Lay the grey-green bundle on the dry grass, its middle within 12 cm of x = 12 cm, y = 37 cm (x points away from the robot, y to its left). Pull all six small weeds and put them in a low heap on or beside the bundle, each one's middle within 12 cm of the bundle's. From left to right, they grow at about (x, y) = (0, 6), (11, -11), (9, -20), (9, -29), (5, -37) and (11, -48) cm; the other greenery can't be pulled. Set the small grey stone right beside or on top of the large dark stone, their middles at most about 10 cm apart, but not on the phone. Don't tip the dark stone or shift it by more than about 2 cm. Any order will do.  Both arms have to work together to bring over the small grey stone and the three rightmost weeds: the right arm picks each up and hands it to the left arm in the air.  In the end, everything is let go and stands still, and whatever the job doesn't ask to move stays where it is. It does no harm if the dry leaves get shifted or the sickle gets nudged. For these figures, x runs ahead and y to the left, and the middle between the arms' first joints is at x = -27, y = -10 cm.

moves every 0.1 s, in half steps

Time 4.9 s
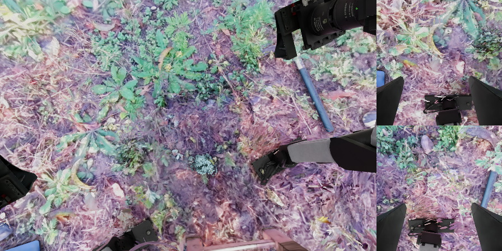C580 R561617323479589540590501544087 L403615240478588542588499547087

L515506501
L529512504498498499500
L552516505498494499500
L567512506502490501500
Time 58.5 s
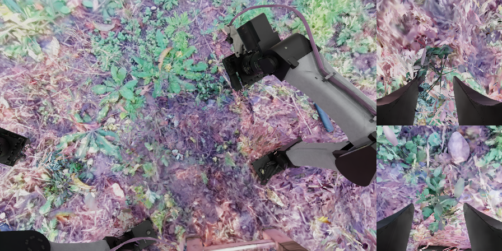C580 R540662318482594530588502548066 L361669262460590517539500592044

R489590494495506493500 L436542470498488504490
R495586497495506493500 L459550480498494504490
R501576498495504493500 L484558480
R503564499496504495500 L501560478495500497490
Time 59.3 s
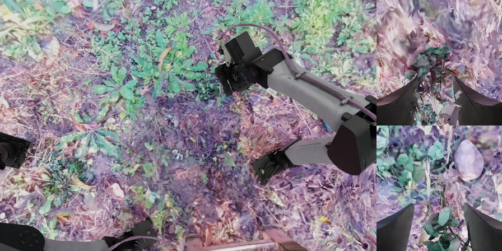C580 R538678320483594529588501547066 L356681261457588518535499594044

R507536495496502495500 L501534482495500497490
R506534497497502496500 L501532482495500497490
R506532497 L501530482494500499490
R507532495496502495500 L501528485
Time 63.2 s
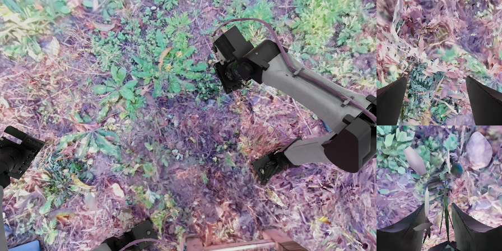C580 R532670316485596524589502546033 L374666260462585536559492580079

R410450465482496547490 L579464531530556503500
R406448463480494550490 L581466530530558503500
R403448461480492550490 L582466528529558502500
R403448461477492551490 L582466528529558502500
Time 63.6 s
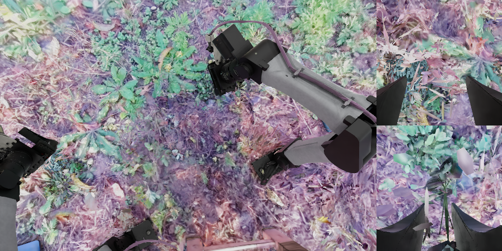C580 R523668312470594516587520545033 L384664262472579554577484562079

R403448461477492551490 L580466529530558503500
R405450461475492550490 L581466527530560503500
R409452458473490549490 L582466526530560503500
R413456455472490548490 L580466525530560503500
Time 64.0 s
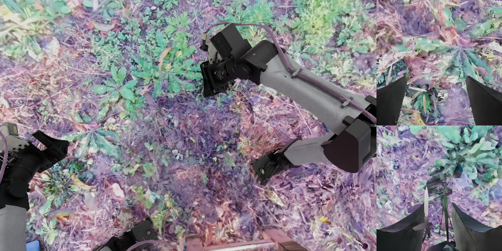C580 R514665309454588510582538544033 L393662264485573567588480542079

R415458452472490548490 L580464525532560504500
R420462446469488545490 L580464525532560504500
R428470439466488543490 L583464524532560504500
R431472438465488540490 L585464523533560502500
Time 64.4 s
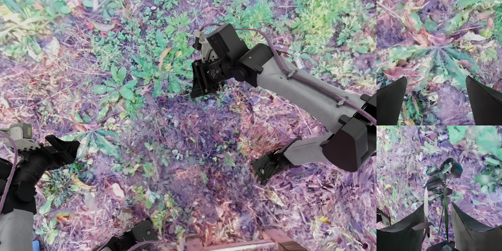C580 R503661307437577503571556542033 L402660266503564576596477516079

R432472436463486539490 L586462521535560503500
R432470436463486539490 L585462519535560503500
R435470435463486539490 L588460518535560503500
R438468433462486536490 L588460518535562503500
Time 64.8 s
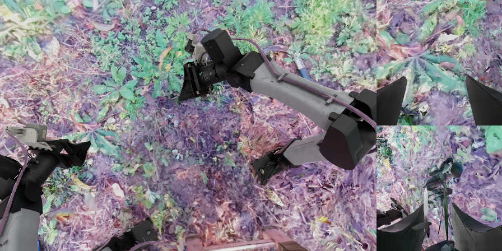C580 R492659303422562495556574537033 L413658269525554580596478485079

R441468432463484535490 L589458516535562503500
R443468433462484532490 L590460514535560503500
R445472434463484530490 L594464512533560502500
R445474434464484528490 L596466511531560501500
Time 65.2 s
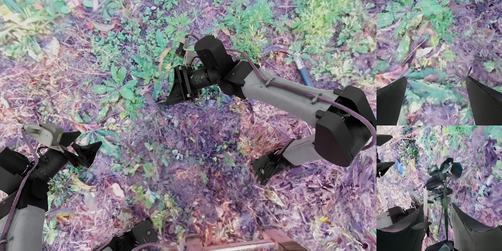C580 R481656299412546488541586532033 L425655271545544577589485457079

R447476433464484524490 L601468511532558499500
R449478434464484521490 L601466515532556499500
R452482438469484515490 L601468518530552498500
R453486440472486510490 L599472519526548498500
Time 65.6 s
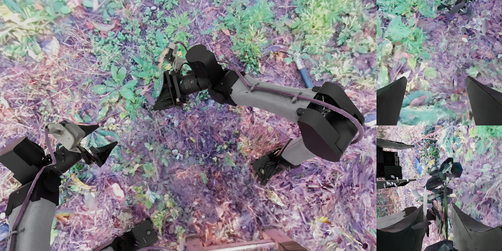C580 R473655294408535483530592525033 L437653273561537570577492436079

R451490444479486505490 L595478526521536495500
R446490453485488503490 L591484533516526495500
R458482468491490504490 L566492517505516491500
R454472480498494508490 L558512511491508488500
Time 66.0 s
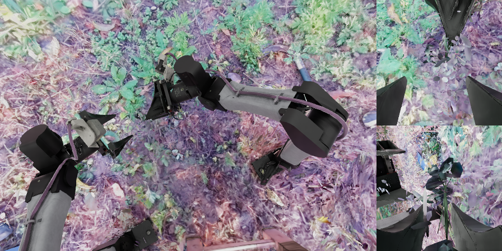C580 R466659287409535477531593518032 L451650279571531563565504424079

R455470483499494511490 L549516519491502491500
R451472481500494509490 L552518521491502491500
R465476481498492508490 L536516508490500490500
R476472485500492509490 L528516506489500492500
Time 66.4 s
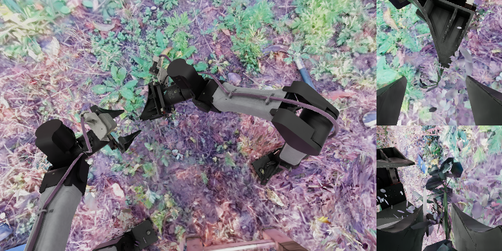C580 R461660286409535478531593518032 L456652283572530563565503424079

R483466489500492509490 L528512508492500494500
R486466488500492509490 L531510510494502494500
R486466488500492509490 L528508508494502494500
R487466486500492509490 L526508507494502494500
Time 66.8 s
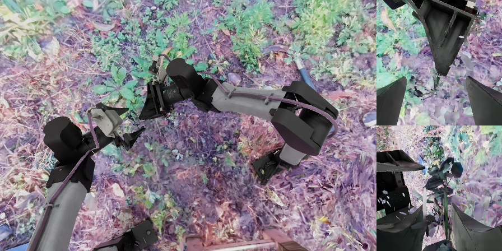C580 R460659287408534478530594518032 L459654285571531563566502425079

R490472485499492506490 L523506508495502493500
R496482486497492505490 L525504509497504494500
R499488490498494504490 L523504508497504494500
R501494494 L520500504496504495500
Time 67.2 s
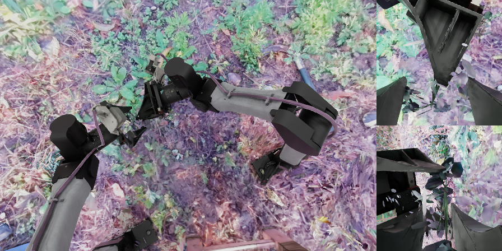C580 R459656285408531476527594518032 L461656287571531563566500425079

R500496496 L515496501498504495500
L512494502
L513494500498504495500
L512494499498504495500
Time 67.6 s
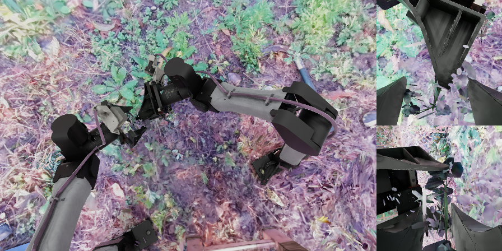C580 R459656285408531475527595518032 L462656287571531563566500425079

L512494499498504495500
L512494499
L509492500
L507492499
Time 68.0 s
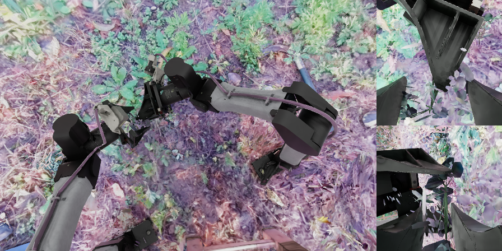C580 R459656285408531475527595518032 L463656287572531562565498424079

L504492502
L502492501
L501494503
L500494504
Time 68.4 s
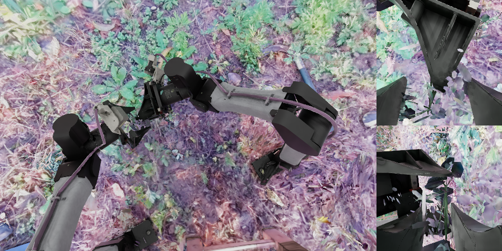C580 R459656285408531475527595518032 L463656286573530561565497424079

L500494504
L498496504
L499498502
hold
hold
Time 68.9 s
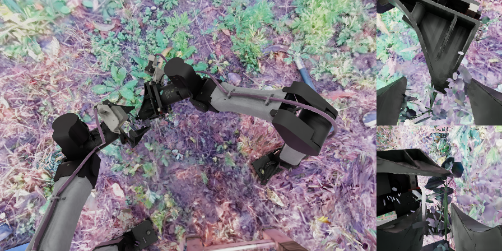C580 R459656285408531475527595518032 L463655287573530561565498424079

L499500502499500502460
L500500500499500502460
L501500498500500500460
R500502504 L503502495500502500460
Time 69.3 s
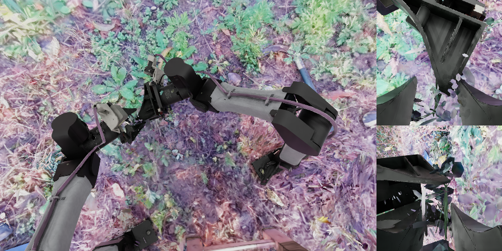C580 R459655284409531474526595518031 L463655288572530562565499424051

R500502504 L503502495498502499460
R500502504 L503502495498502499460
R500502504 L503502495
R500502504 L503502495
R500502504 L503502495
R500502504 L503502495
R500502504 L503502495
R500502504 L503502495
L503502495
L503502495
L502502496
L502502496
L502500496
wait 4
R499500502500500500540
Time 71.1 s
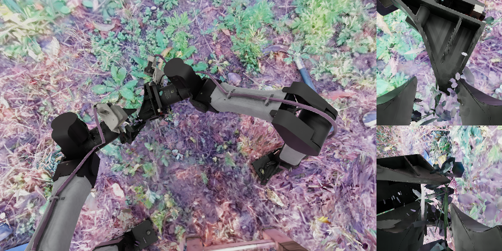C580 R459656284409531473526595518034 L463655287573531561565498424051

R499500502500500500540
R499500502500500500536
R503500495498496499506 L493500510504494505490
R504498493 L490500510504492505490
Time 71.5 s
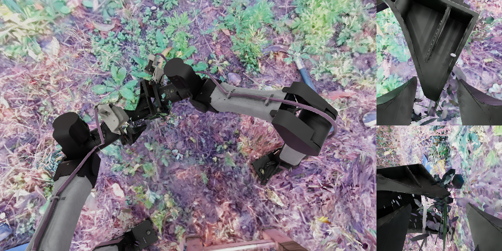C580 R459656285408531477527594519073 L464655286575529559562496422051

R505500491 L488502509504492505490
R505500491 L489504508500492504490
R505502491 L490502506501494503490
R515498497 L482496495
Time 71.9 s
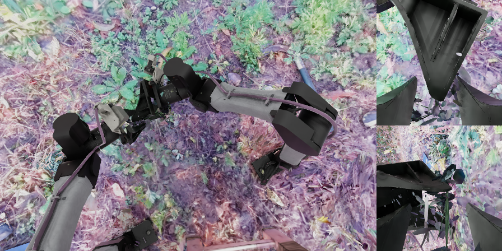C580 R459656285408531476527594519073 L464655287574530560564498423051

R524494502 L473490483
R546488511 L456484467
R565480514 L439476458
R577478517 L431476456506498501490
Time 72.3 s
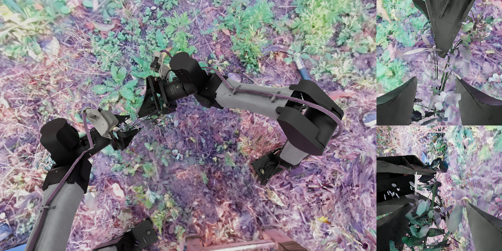C580 R465655289409532475529594517073 L456655281571533562567493427051

R579478518504498500500 L431480459508494502490
R579490518507498495500 L430488460505484503490
R578498519512498491500 L429494459502476501490
R576500523516496488500 L426498460496468500490
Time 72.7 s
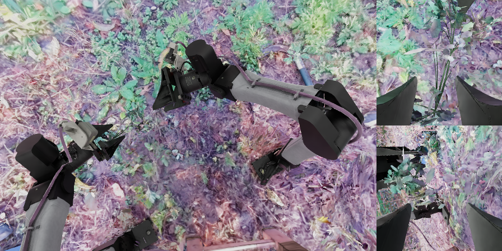C580 R477655294411539477536592517073 L444653275563533570576494435051

R573500525520496488500 L422504463490462497490
R566492533524496490500 L421508465486456497490
R561480539529496493500 L423510466484454496490
R559474543532496492500 L426510465482452495490
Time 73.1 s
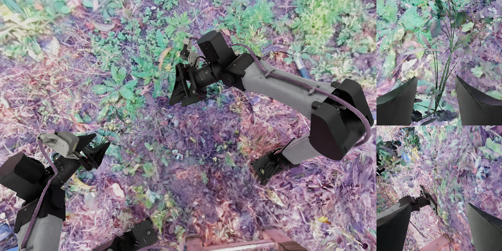C580 R489658299417551477548586519073 L432654269546538581588490454051

R560478546533498490500 L425510466482450495490
R559484547534498487500 L427512467482448495490
R560490548536500483500 L428512468482448495490
R561492551538500480500 L429514467480448494490
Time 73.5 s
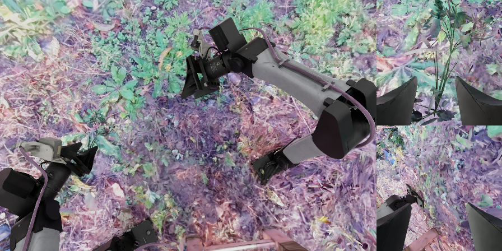C580 R499658305423561481556578526073 L421655265525544586597486479051

R563494552537500477500 L428514466480446494490
R564494555538500475500 L428514466482446495490
R565496556537500474500 L428514466482444495490
R568500555536502472500 L428514466482444495490
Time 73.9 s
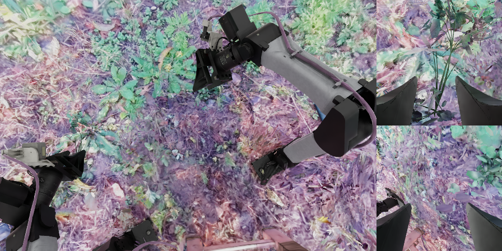C580 R508658311431572488565568534073 L412656261505550586599484503051

R571504554532502470500 L429514464482446495490
R572506552531502467500 L427512463481444497490
R573506555531502467500 L424506464483444498490
R574508553530502466500 L420500466484444500490
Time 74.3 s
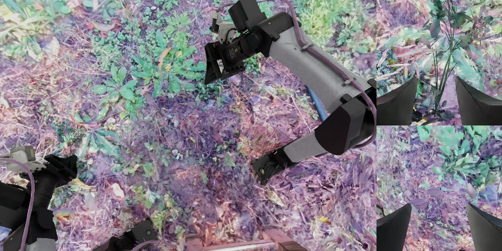C580 R519658319444583500575551542073 L402661254483561578593483533051

R575510551527504467500 L415494468486444501490
R575512551525504466500 L410488470486442501490
R577512551523504465500 L408490469486442501490
R577510551522504467500 L407496466484442500490
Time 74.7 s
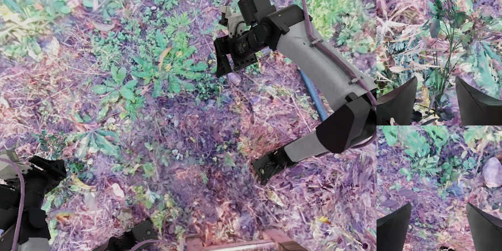C580 R530659327457590511582534545073 L392661249464567565580487558051

R579514552521504466500 L406496463486442501490
R578516549518504467500 L403496461486442501490
R578518549518504467500 L402496459486442501490
R578522549515504467500 L400500458483442502490
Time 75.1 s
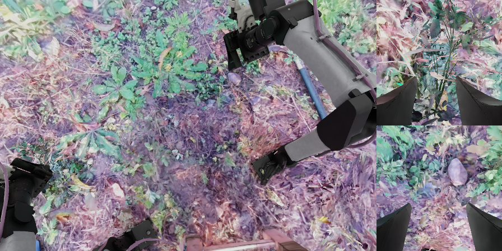C580 R539660333468593519586520546073 L381663245452572549565491576051

R576524548515504467500 L401504456483442502490
R573530550515502472500 L403514457485448503490
R571534550513502475500 L407522457487454502490
R563550539506502480500 L420538466491468504490
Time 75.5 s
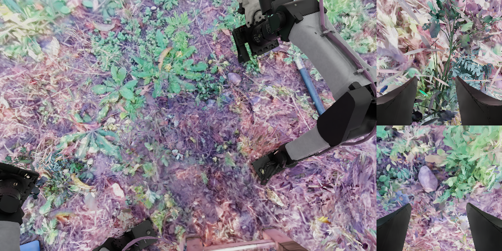C580 R550663343479593529588506546073 L368668238442577528542499591050

R556566528501502485500 L429548476497480505490
R539580512495500488500 L455556487498490504490
R526582498491500491500 L482566488496494500490
R516574491491500491500 L500570487493498496490
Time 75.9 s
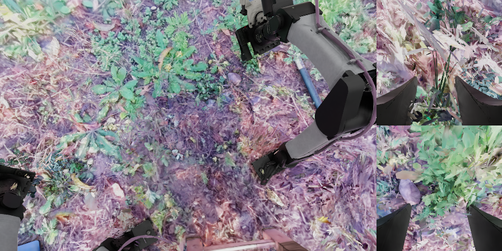C580 R554670348481593531588502547073 L361674238438574526537498593050

R512554486492502494500 L502552488493498496490
R512546486492502494500 L501544489493498496490
R511546488494504494500 L499538493495498497490
R511548488492504494500 L500542491495498497490
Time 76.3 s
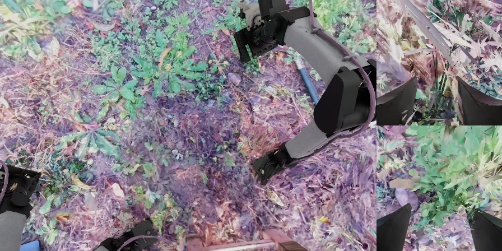C580 R554675349481593531588502547073 L361680237438574525537499593050

R511548483492504494500 L502542492493498496490
R513544484492504494500 L502538492493496496490
R511542483492504494500 L500536491495496497490
R510542485492504494500 L500534491
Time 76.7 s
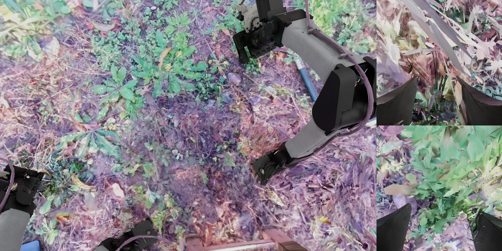C580 R553678349481593530588502547073 L361683237438574525536499593050

R511544483492504494500 L502534492495498497490
R512538482492504494500 L502530492495498497490
R512532482492504494500 L501524494495498497490
R512528482494504494500 L501518494495498497490
